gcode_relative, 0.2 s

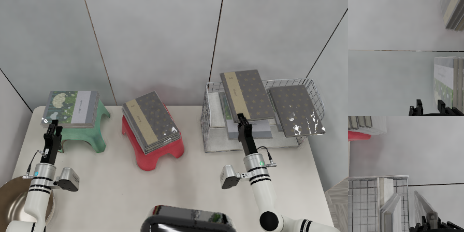R 482 -217 284, 99 13 -1, 1 0 100, 14. L 466 375 262, 100 0 -1, -1 0 -100, 34. Camera -2 3 1048, 54 -1 -84, -1 -100 0

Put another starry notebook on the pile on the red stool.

T1 G91 G1 X-2.9 Y103.3 Z-0.8 A-0.2 B1.3 C6.3 S0.0
T2 G91 G1 X0.0 Y0.0 Z0.0 A0.0 B0.0 C0.0 S35.5
